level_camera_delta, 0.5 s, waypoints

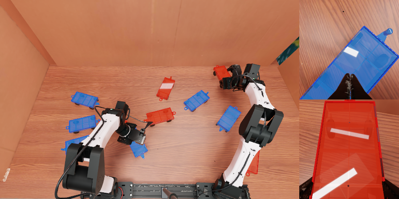R 452 805 564, -15 76 64, 98 2 20, 71. L -88 813 210, 40 90 -17, -37 -1 -93, 0. Camera 890, -2 88 48, 100 2 0

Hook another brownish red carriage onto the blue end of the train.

R447457439506480500487 L500503500499500500500
